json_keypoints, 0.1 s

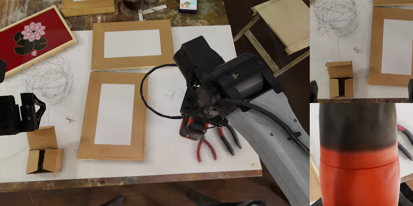R 279 -125 212, 15 -9 -98, -38 -93 2, 46. L 277 277 308, 47 -1 -88, 0 -100 1, 98. Camera 132 0 702, 34 -2 -94, -5 -100 0
{"right": {"points": [260.8, -114.6, 329.9, 291.7, -94.6, 211.0, 266.7, -155.5, 212.5]}, "left": {"points": [220.6, 277.8, 414.2, 277.2, 217.7, 309.0, 276.8, 335.9, 307.7]}}

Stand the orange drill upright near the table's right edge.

{"right": {"points": [298.0, -139.3, 324.8, 316.7, -136.3, 205.9, 310.8, -155.4, 206.2]}, "left": {"points": [220.6, 277.8, 414.3, 277.2, 217.7, 309.1, 276.9, 335.9, 307.8]}}
